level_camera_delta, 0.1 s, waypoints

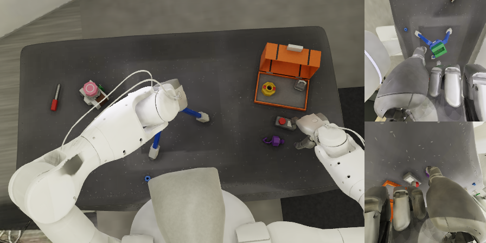R 401 1476 319, -5 99 -11, -1 -11 -99, 52, tips -53 -67 198, -50 -127 197, -23 -77 97, -4 -81 91, 15 -88 82. L -51 1226 349, -37 92 12, 69 18 70, 55, tips -50 66 200, -48 132 199, -21 75 100, -1 76 94, 18 83 84. Camera 1538, 0 97 24, 100 0 0

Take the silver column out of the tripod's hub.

R500499500500501498501t500499500 L505511502513507505503t500501500i500500500
